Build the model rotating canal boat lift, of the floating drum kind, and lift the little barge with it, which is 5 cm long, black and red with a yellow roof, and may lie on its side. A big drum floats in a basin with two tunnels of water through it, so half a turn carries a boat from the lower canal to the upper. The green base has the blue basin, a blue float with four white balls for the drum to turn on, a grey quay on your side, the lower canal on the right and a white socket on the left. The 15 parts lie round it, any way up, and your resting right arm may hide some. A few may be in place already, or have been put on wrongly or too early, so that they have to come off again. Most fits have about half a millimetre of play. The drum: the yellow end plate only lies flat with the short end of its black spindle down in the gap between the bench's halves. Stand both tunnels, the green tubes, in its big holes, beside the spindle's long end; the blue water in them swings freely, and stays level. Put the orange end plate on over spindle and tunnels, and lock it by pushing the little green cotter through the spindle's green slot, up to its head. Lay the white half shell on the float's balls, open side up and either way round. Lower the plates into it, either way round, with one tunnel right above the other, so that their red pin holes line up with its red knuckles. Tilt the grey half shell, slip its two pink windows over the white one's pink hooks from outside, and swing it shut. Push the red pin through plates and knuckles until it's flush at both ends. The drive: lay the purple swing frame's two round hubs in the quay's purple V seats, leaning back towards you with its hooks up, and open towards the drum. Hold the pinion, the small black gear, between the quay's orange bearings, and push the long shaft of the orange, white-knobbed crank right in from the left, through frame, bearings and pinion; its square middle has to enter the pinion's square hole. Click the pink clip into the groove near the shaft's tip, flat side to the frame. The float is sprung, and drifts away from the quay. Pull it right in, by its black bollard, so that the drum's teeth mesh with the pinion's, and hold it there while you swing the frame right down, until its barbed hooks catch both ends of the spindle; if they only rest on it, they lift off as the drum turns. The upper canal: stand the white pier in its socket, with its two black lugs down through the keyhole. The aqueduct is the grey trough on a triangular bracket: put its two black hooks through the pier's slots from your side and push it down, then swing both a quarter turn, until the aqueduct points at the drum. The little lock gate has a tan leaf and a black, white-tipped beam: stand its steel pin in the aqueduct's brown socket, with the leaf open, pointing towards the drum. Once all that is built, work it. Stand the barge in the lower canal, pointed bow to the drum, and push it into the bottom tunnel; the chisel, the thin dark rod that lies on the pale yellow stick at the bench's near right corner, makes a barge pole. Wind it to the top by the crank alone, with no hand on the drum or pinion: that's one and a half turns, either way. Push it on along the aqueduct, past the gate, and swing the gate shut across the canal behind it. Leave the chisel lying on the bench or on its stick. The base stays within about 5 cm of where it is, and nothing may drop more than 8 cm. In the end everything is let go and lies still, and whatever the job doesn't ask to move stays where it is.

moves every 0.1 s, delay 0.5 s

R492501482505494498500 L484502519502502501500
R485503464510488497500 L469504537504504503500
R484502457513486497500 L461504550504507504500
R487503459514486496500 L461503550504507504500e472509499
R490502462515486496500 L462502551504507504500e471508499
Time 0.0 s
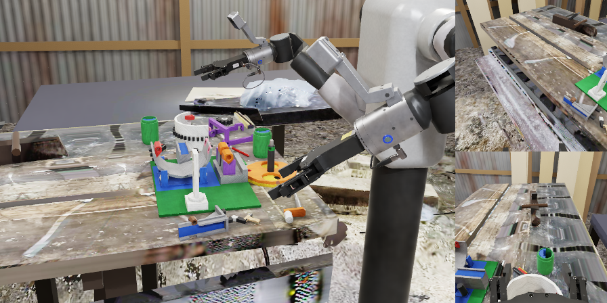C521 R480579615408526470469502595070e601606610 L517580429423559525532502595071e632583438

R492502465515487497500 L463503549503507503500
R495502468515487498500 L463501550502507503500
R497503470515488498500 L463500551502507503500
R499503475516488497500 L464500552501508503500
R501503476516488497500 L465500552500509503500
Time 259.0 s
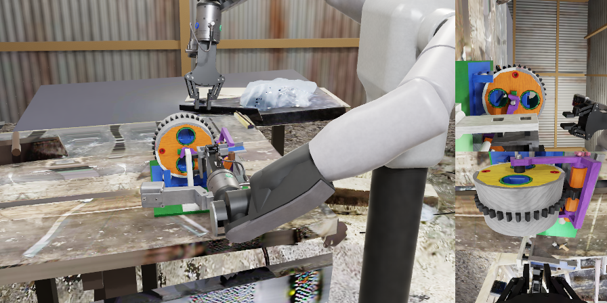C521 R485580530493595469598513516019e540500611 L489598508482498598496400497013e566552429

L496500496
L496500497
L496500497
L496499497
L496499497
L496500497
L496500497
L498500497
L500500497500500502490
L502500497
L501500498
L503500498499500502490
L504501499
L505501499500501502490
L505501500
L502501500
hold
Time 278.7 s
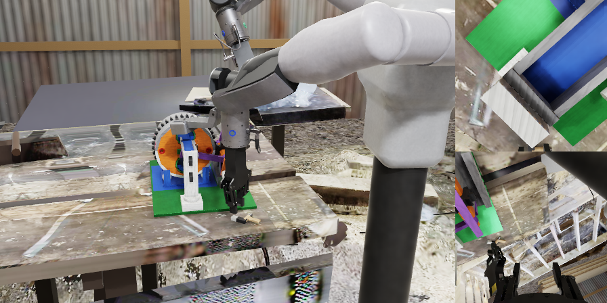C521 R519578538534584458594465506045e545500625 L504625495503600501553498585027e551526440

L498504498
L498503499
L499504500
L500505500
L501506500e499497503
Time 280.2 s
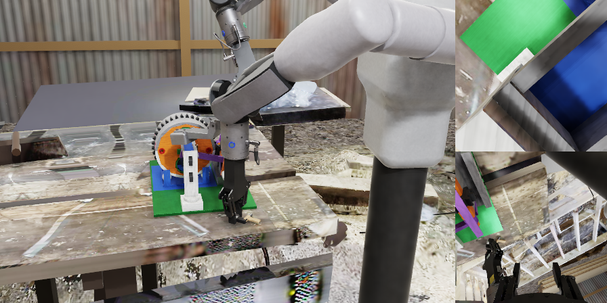C521 R519578538534584458594465506045e545500625 L503631494501600500553499585019e549522444

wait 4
L500494500
L500488500
L499484500
L499484500
L499488500
L499489500503505506491
L499488501505511512491
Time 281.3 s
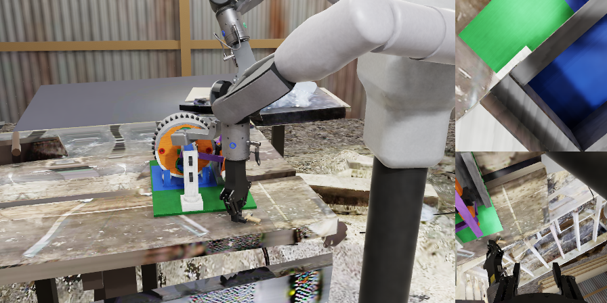C521 R519578538534584458594465506045e545500625 L504631494502600501553499585010e549522444

L502487504507512514491
L504487506507512514491
L505487506507512514491e528501475
L505487507508512513491e529503477
L506488507507512513491
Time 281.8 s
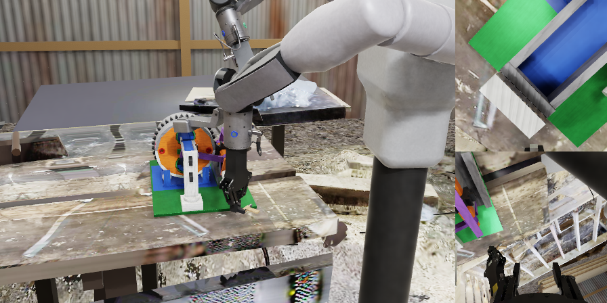C521 R519578538534584458594465506045e545500625 L503625494496600502558501581010e553520441

L506489507507512514491
L507489509507512514491
L507489509507512513491
L506493506504507507491e520513489
L506494505504506507491e520515489
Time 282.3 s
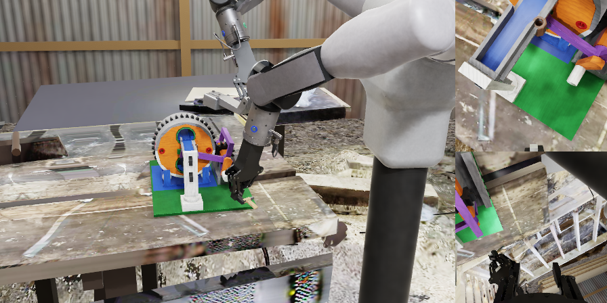C521 R519578538534584458594465506045e545500625 L504618497473595518574509567010e566521428

L505491509506509511491
L506495507505506507491
L507496506504506507491
L506492510505510511491
L507495507504507507491
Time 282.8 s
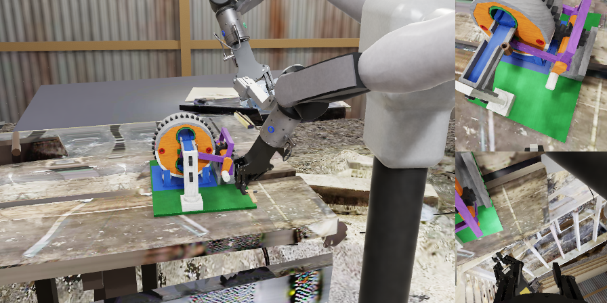C521 R519578538534584458594465506045e545500625 L506613501458585533583520553010e579526420

L507496506504507507491e517512495
L506493510505509510491e519514495
L507495508505506508491
L507495508504507508491
L507493510505509510491
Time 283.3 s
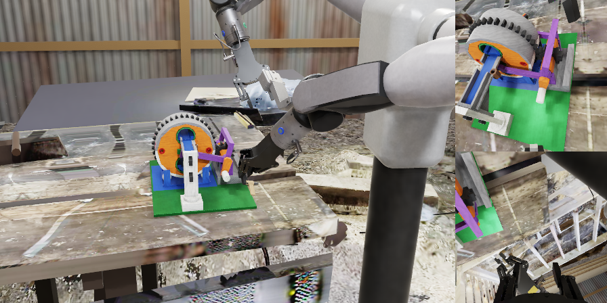C521 R519578538534584458594465506045e545500625 L508609505451573547585531542010e588530416

L506495507504507508491
L505496506504507508491
L505493509505508510491
L505496507504507508491
L506496507504507508491
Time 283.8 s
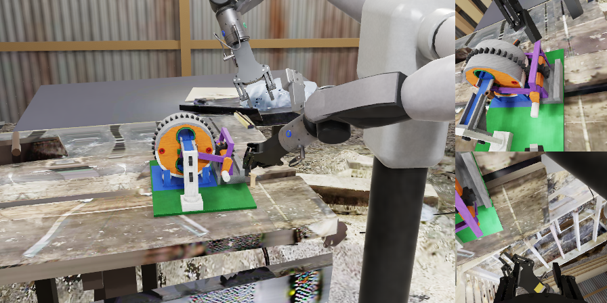C521 R519578538534584458594465506045e545500625 L511606510447560560585543532010e594534415

L506494508504508510491
L506496508504507508491
L505496509504508508491e497507501
L506494510504509510491e495508501
L505495508504507508491
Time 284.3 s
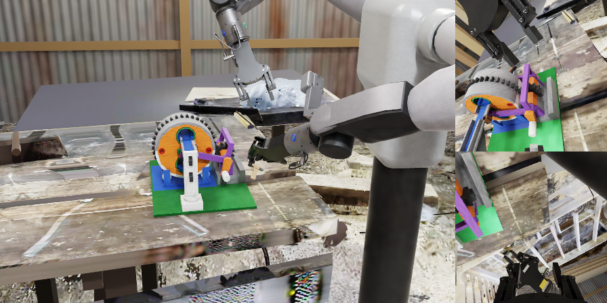C521 R519578538534584458594465506045e545500625 L514602515448547572581554523010e596535414

L506495509504508508491
L506493510505509510491
L505495509504508509491
L505496509504508509491
L505493511505509510491
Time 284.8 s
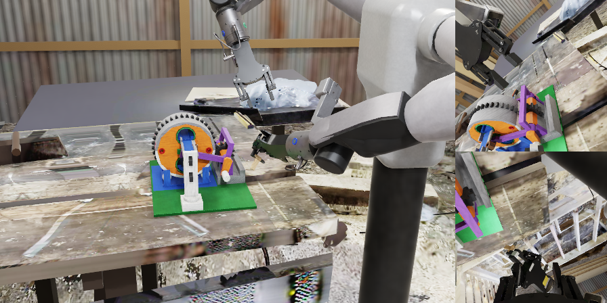C521 R519578538534584458594465506045e545500625 L517599520453532582573566516010e594537415

L504494509504508508491
L505494509504508509491
L506493510505509511491
L504494509504507508491
L504494509504508508491
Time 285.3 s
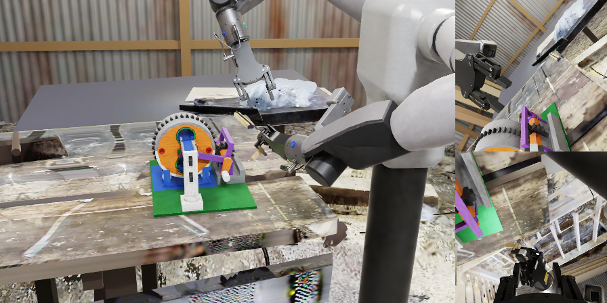C521 R519578538534584458594465506045e545500625 L520595525462518591563577511010e589539416

L506491510505510511491
L503494508504508509491e490512505
L503494508504508509491e491513506
L505491509506509511491
L503493507505507508491
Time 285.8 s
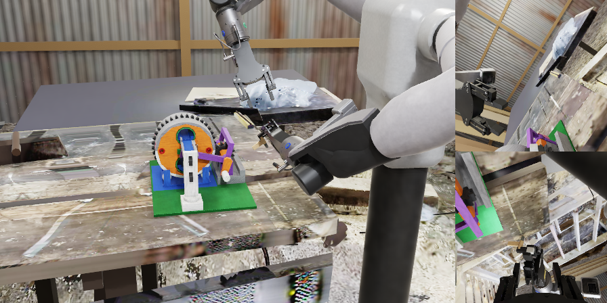C521 R519578538534584458594465506045e545500625 L523592529474506596551586508010e581542418

L500497503502503503491
hold
hold
hold
R503508496
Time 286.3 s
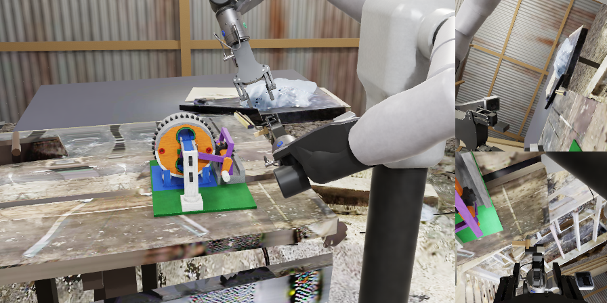C521 R519578538534584458594465506045e545500625 L526588533490495599536593509010e576546422

R506515493500501500500
R507512495
R507510495
R505511494
R507512494
R505507496
